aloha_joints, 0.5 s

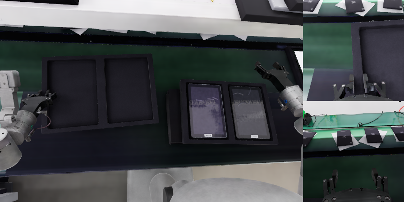R joints -15 28 14 -131 40 46 -13, 471 -321 265, 94 0 -33, 0 -100 -1, 71. L joints -3 114 54 -110 -105 -17 3, 394 516 176, 80 5 -60, 6 -100 0, 19. Camera 157 198 753, 33 -12 -94, -5 -99 11
[-0.054, 1.981, 0.941, -1.921, -1.839, -0.289, 0.044, 0.27, -0.261, 0.482, 0.239, -2.291, 0.694, 0.802, -0.229, 1.00]

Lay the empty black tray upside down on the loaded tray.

[-0.124, 1.848, 0.846, -2.007, -1.737, -0.213, 0.250, 0.00, -0.261, 0.482, 0.239, -2.291, 0.694, 0.802, -0.229, 1.00]
